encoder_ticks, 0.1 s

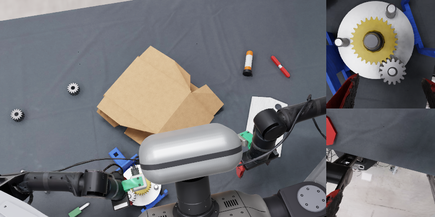R joints 25 119 -24 -2 -88 83, 154 -245 155, -29 5 -96, 21 -97 -11, 98. L joints -8 131 -23 39 84 -20, 181 150 100, 1 -30 -95, -100 -6 1, 66. Camera -26 80 1287, 36 -8 -93, -22 -98 0
2332,3406,1771,2023,1051,2991,98,1959,3544,1789,2494,3003,1826,66

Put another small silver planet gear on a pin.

2332,3406,1771,2023,1051,2991,98,1904,3431,1758,2481,2915,1795,66
